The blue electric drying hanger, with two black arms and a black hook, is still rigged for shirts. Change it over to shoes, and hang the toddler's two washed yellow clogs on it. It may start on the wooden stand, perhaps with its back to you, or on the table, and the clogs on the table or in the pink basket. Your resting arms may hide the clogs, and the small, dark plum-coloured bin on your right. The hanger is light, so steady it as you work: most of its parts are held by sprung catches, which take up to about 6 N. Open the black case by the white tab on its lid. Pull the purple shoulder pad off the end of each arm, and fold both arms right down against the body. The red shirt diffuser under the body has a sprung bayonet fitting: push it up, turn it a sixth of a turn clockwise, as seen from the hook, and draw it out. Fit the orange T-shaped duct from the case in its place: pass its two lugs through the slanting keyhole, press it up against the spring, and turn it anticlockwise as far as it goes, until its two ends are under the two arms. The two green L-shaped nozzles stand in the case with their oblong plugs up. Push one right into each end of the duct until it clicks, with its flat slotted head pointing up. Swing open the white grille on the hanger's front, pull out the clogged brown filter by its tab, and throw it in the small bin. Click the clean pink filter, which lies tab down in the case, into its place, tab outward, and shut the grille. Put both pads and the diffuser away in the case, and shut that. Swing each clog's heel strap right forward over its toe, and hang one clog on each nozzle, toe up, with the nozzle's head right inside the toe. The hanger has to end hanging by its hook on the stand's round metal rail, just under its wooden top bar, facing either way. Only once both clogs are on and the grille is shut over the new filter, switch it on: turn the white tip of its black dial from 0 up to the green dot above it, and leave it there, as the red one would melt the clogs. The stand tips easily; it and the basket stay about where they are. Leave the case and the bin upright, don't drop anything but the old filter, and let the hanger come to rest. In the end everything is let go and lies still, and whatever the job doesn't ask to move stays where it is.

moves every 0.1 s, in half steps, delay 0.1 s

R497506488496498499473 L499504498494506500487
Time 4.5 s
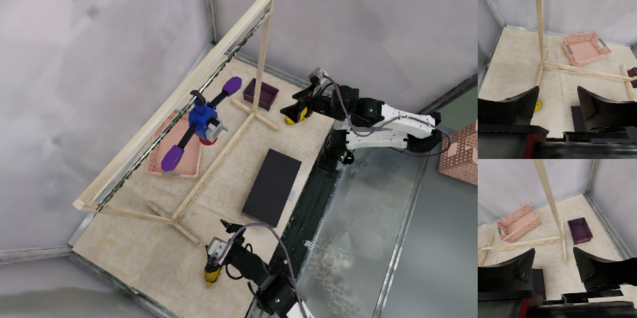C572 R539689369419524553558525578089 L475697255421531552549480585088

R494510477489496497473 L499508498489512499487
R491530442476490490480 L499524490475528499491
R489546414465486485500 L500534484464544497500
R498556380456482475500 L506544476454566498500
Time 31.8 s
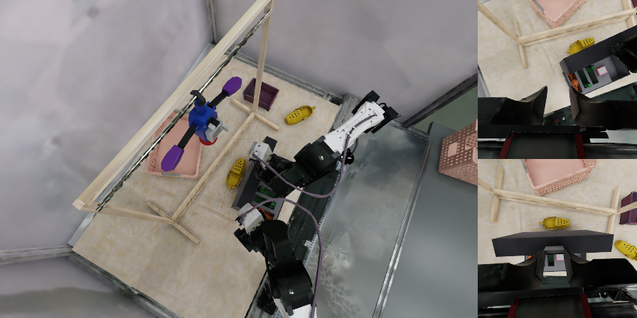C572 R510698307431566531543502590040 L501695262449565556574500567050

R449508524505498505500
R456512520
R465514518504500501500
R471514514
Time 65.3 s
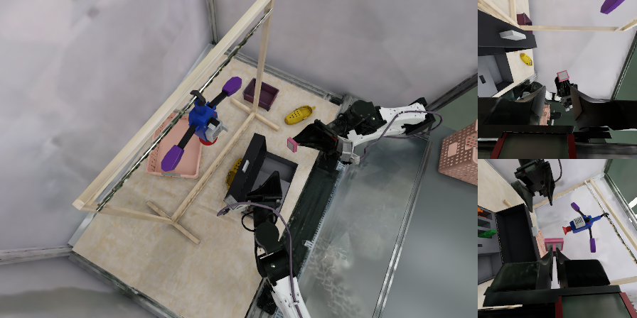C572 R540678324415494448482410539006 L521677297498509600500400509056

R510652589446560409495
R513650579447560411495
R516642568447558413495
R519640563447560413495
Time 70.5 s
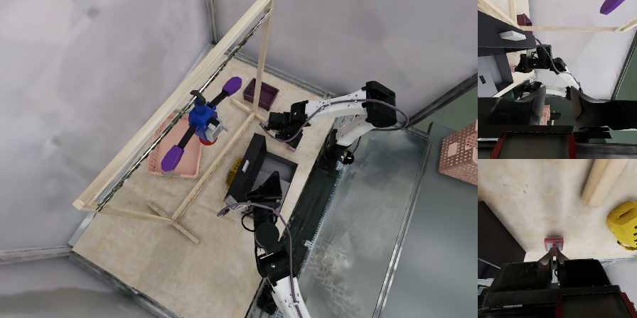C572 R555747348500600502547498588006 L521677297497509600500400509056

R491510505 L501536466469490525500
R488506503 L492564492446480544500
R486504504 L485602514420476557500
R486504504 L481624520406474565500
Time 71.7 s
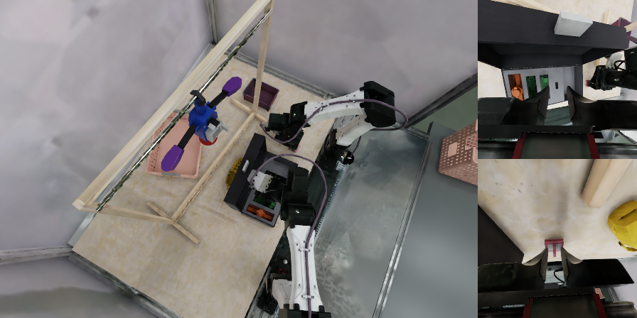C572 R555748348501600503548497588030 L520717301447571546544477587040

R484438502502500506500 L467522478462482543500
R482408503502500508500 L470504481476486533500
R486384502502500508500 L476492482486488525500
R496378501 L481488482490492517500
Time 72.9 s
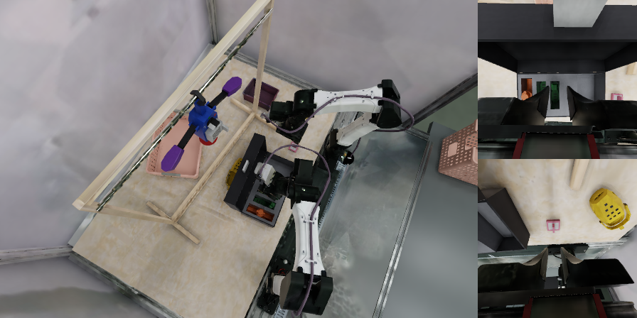C572 R554728349501600503548497588030 L517721300433566533541496591040

R491486498500500506500 L489494484492496508500
R491486498500500506500 L492496486491496506500
R491486498500500506500 L492496488491498506500
R491486498500500506500 L493496489493498506500
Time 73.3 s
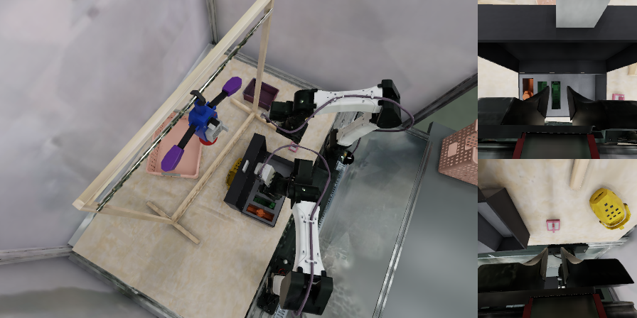C572 R554728349501600503548497588030 L517721299432566532541497591040

R491486498500500506500 L493496489493498506500
R493488498 L493496489493498506500
R497492497 L493496489493498506500
R499496498 L493496489493498506500
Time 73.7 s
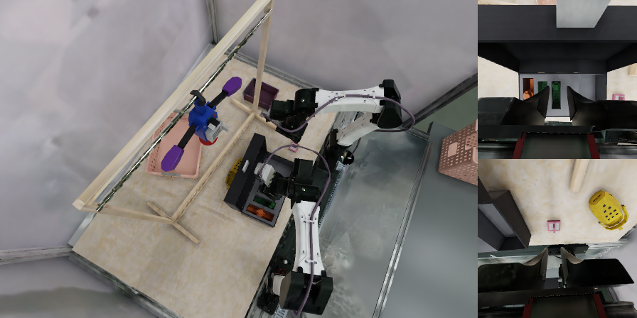C572 R553727349498600503548498588030 L517721299432566532541497591040

L493496489493498506500
L494496491495498505500
L495498495495498505500
L497500497
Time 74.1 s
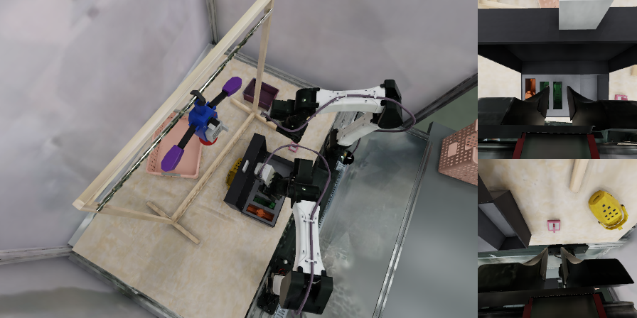C572 R553726349498600503548498588030 L516721298431566530540500592040

hold
hold
hold
hold
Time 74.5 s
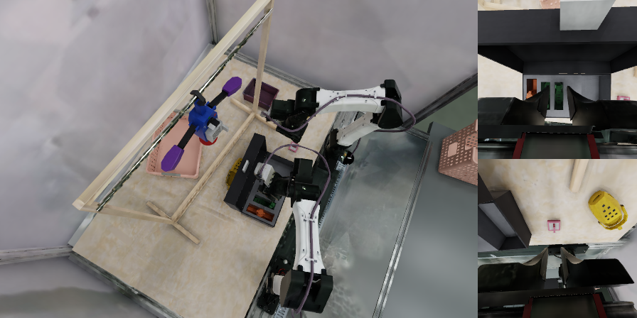C572 R553726349498600503548498588030 L516721298430565529540501592040

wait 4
L500508500
L500514500
L502532499
L504548501501500498500
L504550499
L504552499
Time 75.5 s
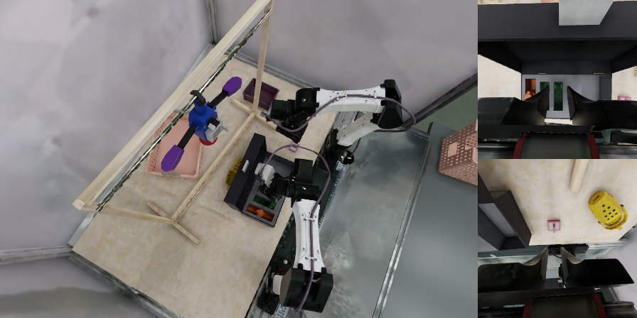C572 R553726349498600503548498588030 L516724298430565529539502592040

L505544503501502496500
L505540503
L504540501
L504532499
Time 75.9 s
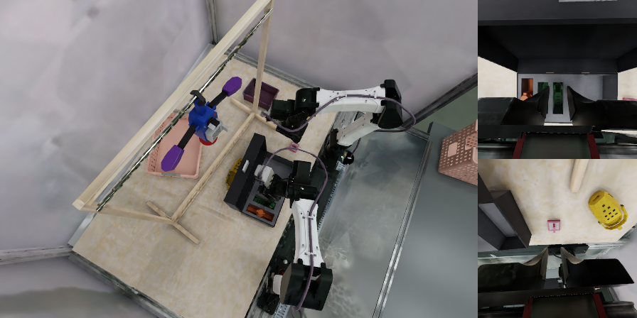C572 R553726349498600503548498588030 L516728298430565529539501592040

L503532497
L503532497
L503530495
L503528495
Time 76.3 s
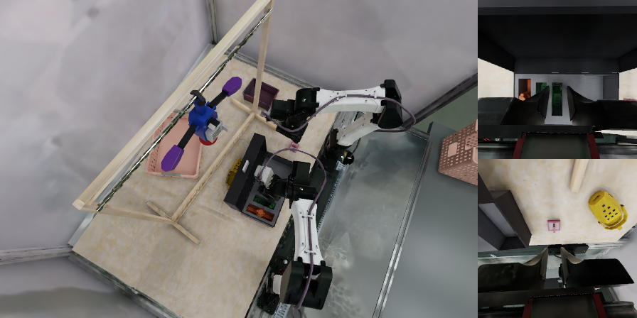C572 R553726349498600503548498588030 L516730299430565530539500592040

L503522495
L503520495
L500516494
L498512494499500498500
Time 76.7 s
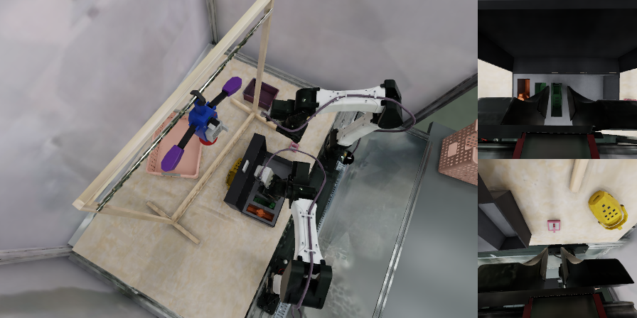C572 R553726349498600503548498588030 L516730299430565530539500592040

L498512494
L498512494
L498512494
L498512494
L498510494
L499508496
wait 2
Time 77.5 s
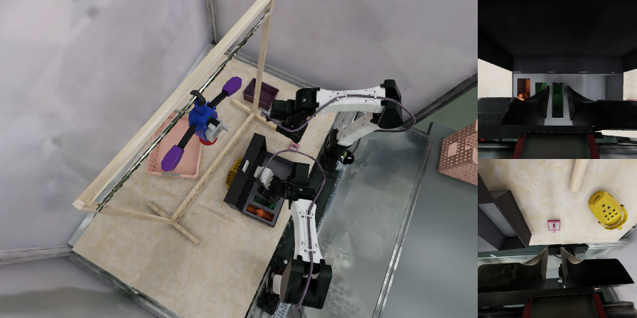C572 R553726349498600503548498588030 L516731298430565530539500592040

L502500499499502498460
L504502499499502498460
L502500499499502498474
L504500499499502498487
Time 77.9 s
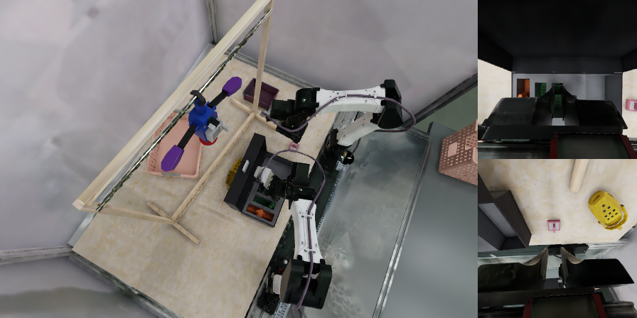C572 R553726349498600503548498588030 L516731299430565530539500592014

L501500498499502498487
L502500499499502498487
hold
hold
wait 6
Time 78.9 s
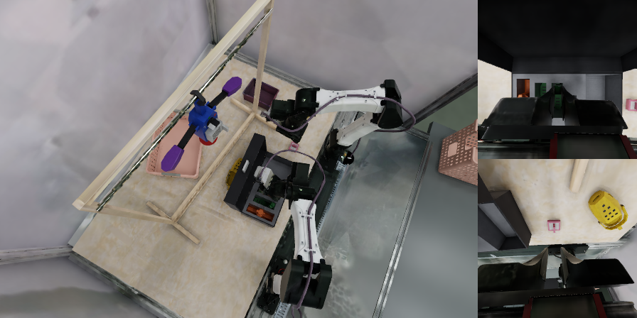C572 R553726349498600503548498588030 L516731299430565530540500592014

hold
hold
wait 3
L504490499
L504478501501500496490
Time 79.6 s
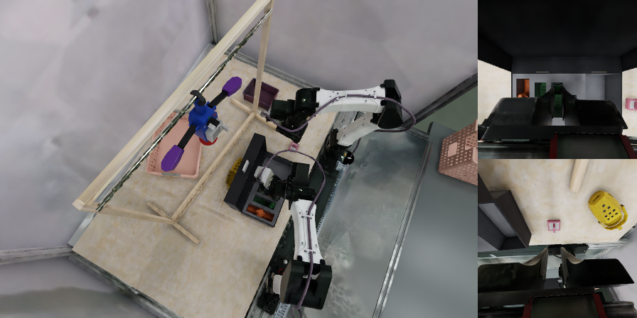C572 R553726349498600503548498588030 L516731299430565531540500592014

L504452501
L502428501
L498398494
L492380488499498498490
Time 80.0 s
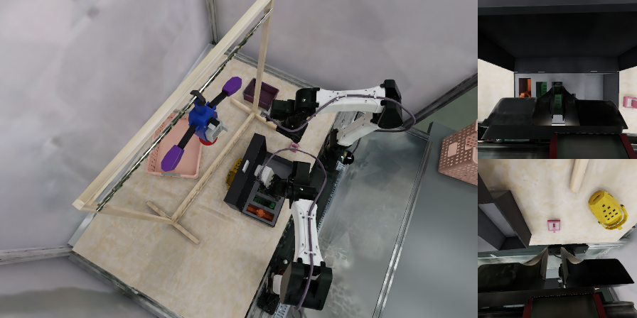C572 R553726349498600503548498588030 L517726298431566530541501591014

L476376465497496497490
L462378444492494494490
L440394402487488491490
L427404369482488488490
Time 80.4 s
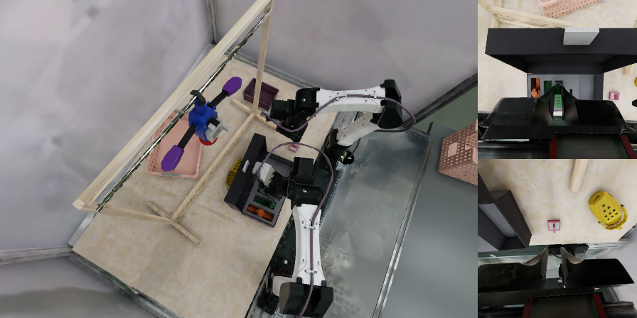C572 R553726349498600503548498588030 L513709294434569529539498592014

L424424336479486483490
L430436320476486480490
L443450312481484476490
L454464309485484475490
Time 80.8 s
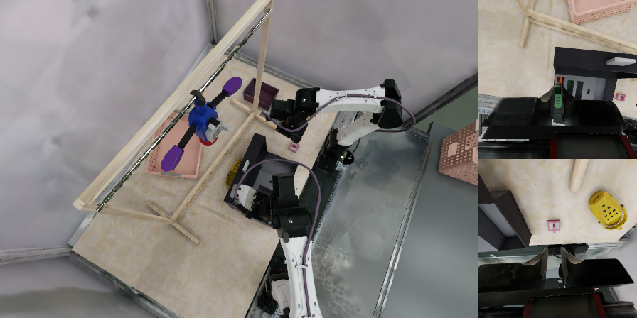C572 R553726349498600503548498588030 L501697269439577519528499596014

L441482338499484480490
L426498367510482485490
L384516432514488496490
L347520494517496508490
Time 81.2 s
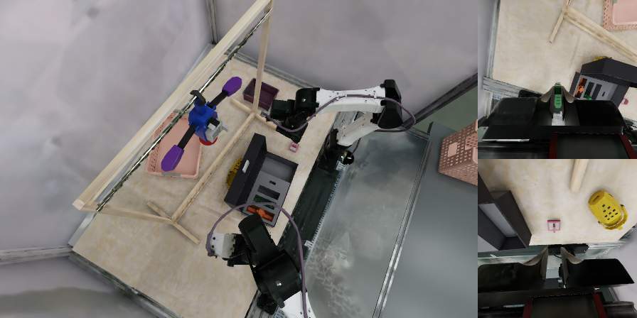C572 R553726349498600503548498588030 L492694244443581512512493599014

L313520536513506519490
L292518550511512526490
L281508541509512535490
L278494529509512541490
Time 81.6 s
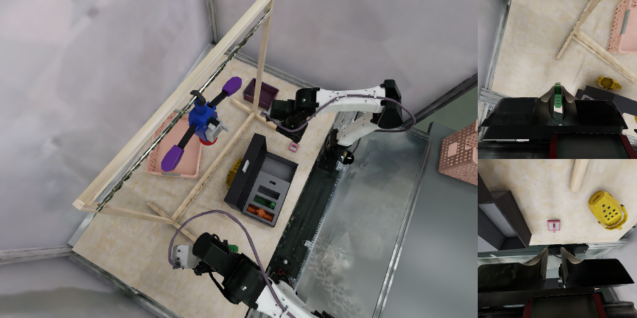C572 R553726349498600503548498588030 L468701243442581512506490599014

L278496513505512542490
L279506504501512541490
L280516491498514538490
L282518485496514540490
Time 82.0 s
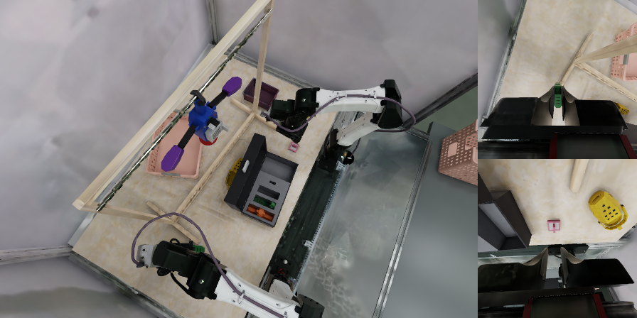C572 R553726349498600503548498588030 L437711241435575512510492599014

L292524476494514539490
L301532469492516538490
L344542476494514531490
L379550481495512526490
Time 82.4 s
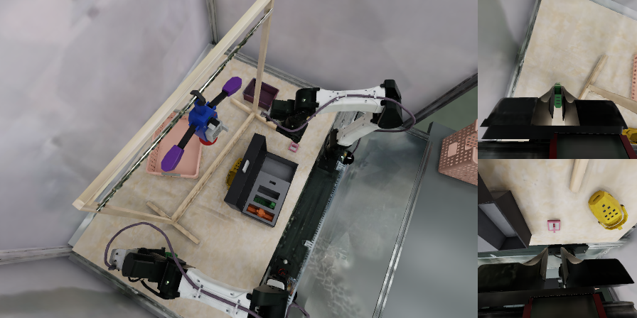C572 R553726349498600503548498588030 L412724235431571512515498599014

L421536492498510523490
L443526503500506523490
L462520504501504518490
L468516503502502514490
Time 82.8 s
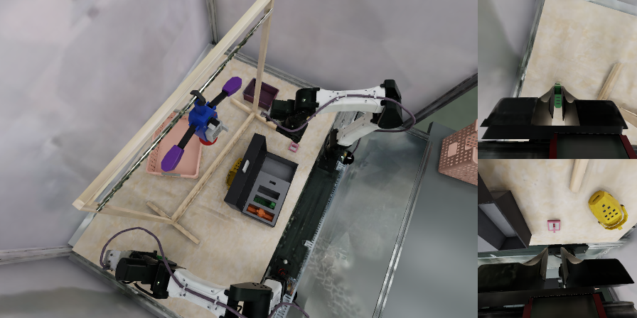C572 R553726349498600503548498588030 L406730234428568513518500598014

L469512502503500512490
L471510502503500510490
L473510501503500510490
L475510501502500508490
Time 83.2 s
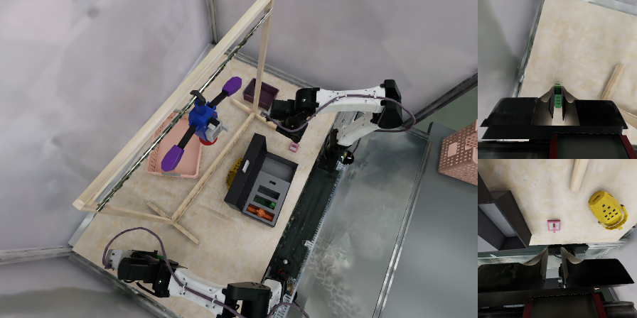C572 R553726349498600503548498588030 L405732234427566514519501598014

L477508500502500508490
L477506498502500508490
L479506498502500506490
L479508498
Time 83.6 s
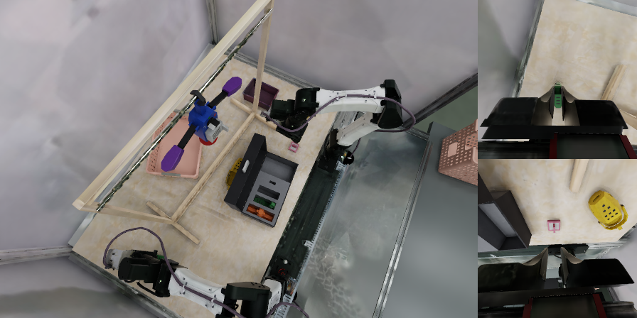C572 R553726349498600503548498588030 L405733234426566515520500598014

L479508498
L479508498
L479502498502498506490
L477498498502496506490
L477498498502496506490
L477498498502496506490
L477498498502496506490
L477498498502498506490
L477498498502498506490
L479498498502498506490
L483496498502498506490
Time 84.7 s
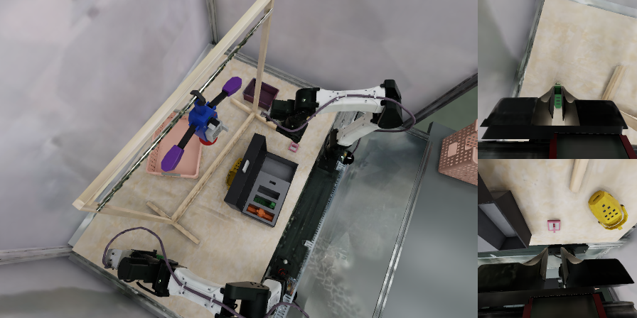C572 R553726349498600503548498588030 L404733235426565515520500598014

L485498498
L485498498
L487498497
L487498497
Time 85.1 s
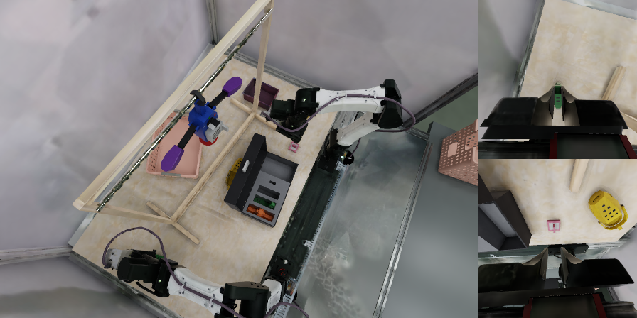C572 R553726349498600503548498588030 L404732235425565515520500598014

L487498497
L487498497
L487498497
L487498497
L487498497
L489498497
L491498496
L495498495
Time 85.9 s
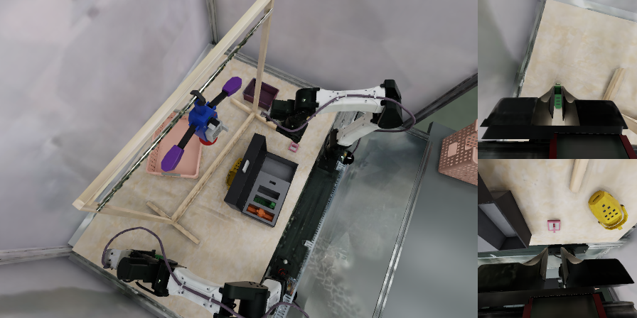C572 R553726349498600503548498588030 L403732235424564515520500598014

L497498497
L497498497
hold
hold
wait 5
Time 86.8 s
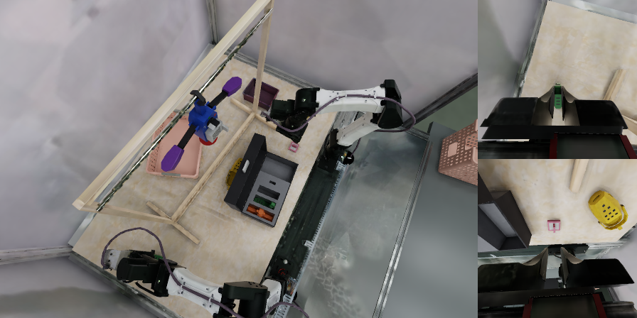C572 R553726349498600503548498588030 L402732234424563515519500598014

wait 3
L500500500500500500526
L500500500500500500526
L500500500500500500524
L501496502
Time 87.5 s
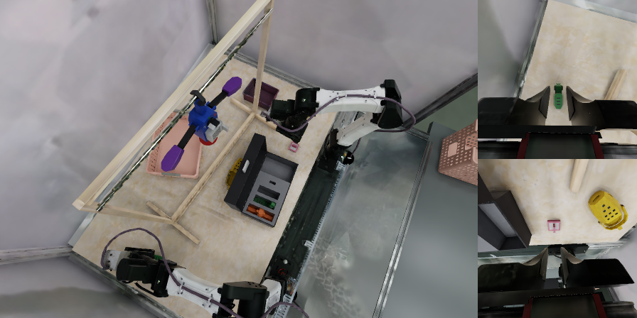C572 R553726349498600503548498588030 L402733234424564514519500598038

L501494504
L501492504
L501492504
L501494504
L501494504
L501494504
L501492504
L501494504
L501494504
L501494504
L501494504
L501494504
L501494504
L501494504
L501494504
L501494502
L500494500
L500494500
L500494500
L506476500
L510456499501498502500
L541438497501504498500
L571420495502512493500
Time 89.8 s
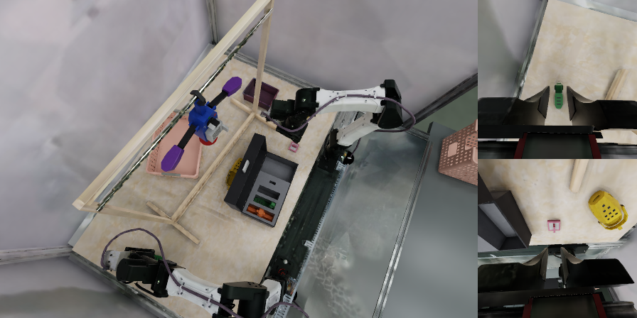C572 R553726349498600503548498588030 L403732234425564514519500598039

L621420509507528488500
L663438522511544480500
L699476539513558472500
L715504551513564465500
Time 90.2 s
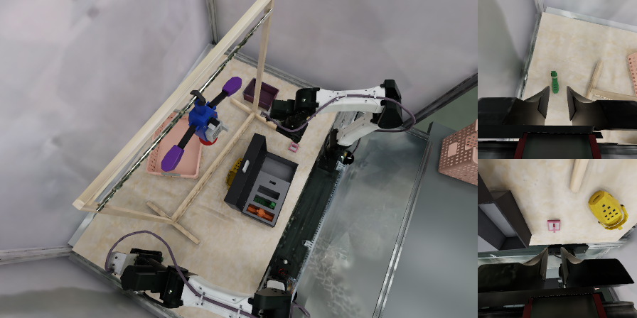C572 R553726349498600503548498588030 L420714236426562528532496595039

L717522559513568465500
L719526567514570467500
L719528573514574469500
L720528579515578471500
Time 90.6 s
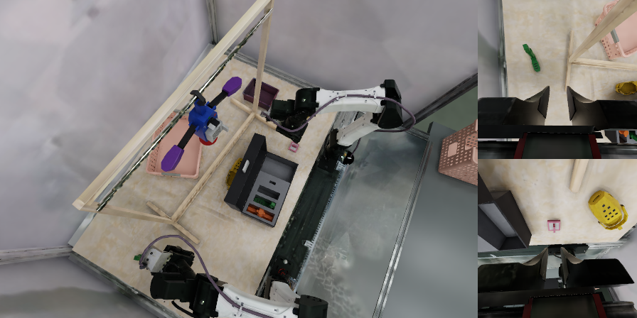C572 R553726349498600503548498588030 L448712242443565550556487582039

L721530581514582474500
L720536577512584476500
L720540577509592479500
L717542576505596482500
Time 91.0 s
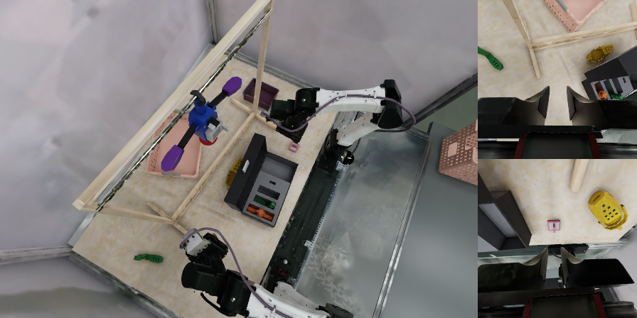C572 R553726349498600503548498588030 L473712253464563569579481558039

L708544578497602490500
L698546579490606501500
L681540586487604514500
L661536589485598523500
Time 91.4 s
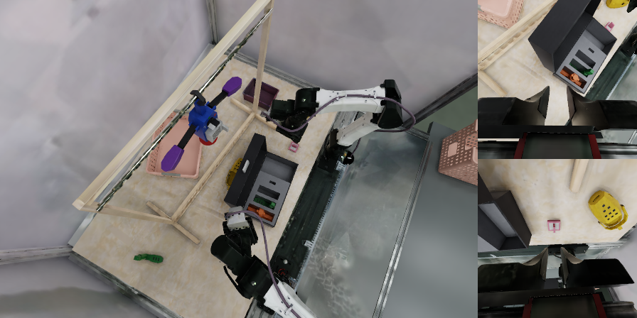C572 R553726349498600503548498588030 L506714269508563578599485503039

L627536579486578526500
L593530574491560529500
L553516558497536528500
L531504544502522522500
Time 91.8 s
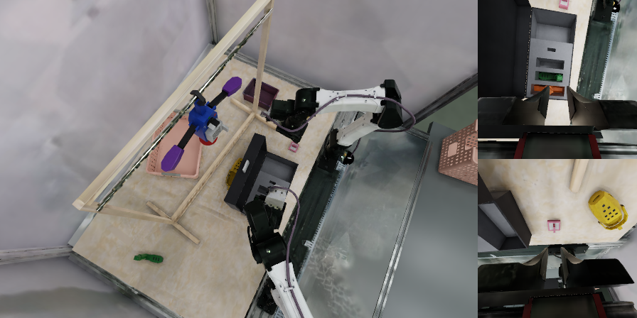C572 R553726349498600503548498588030 L525719279529569566594493467039

L509502526502510514500
L501504512500506508500
L497506505497502505500
L501508502
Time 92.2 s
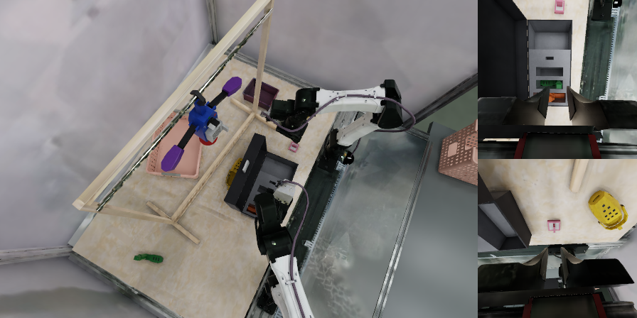C572 R553726349498600503548498588030 L527718284528569566592500461039

L503510497
L507514494493504498500
L507514494493504498500
L507514494493504498500
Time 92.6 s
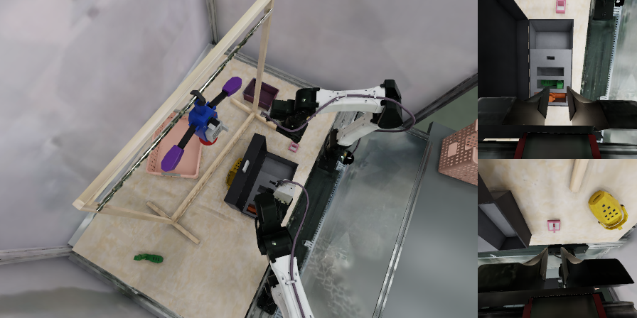C572 R553726349498600503548498588030 L527718284527570566592501462039

L507512494493504498500
L507512494495504497500
L507512494493504498500
L507514494493504498500
L507514494493504498500
L507512494495504497500
L507512494495504497500
L507512494493504498500
L507512494493504498500
L507512494493504498500
L507512494495504497500
L509520494493504498500
L511528493493506498500
L507542494494504500500
L504554493494502502500
L504566493494502500500
L504566493
L503556495496500501500
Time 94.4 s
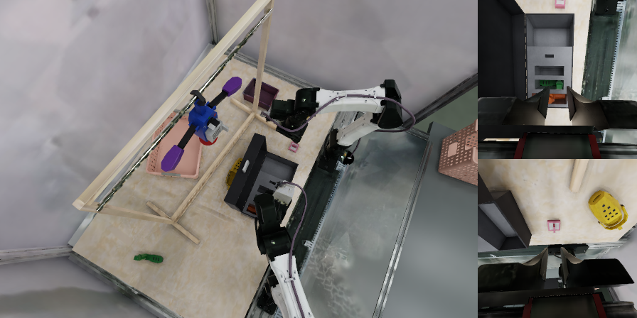C572 R553726349498600503548498588030 L527724283527570566592501461039

L503550497
L503544497
L503542497
L503538495
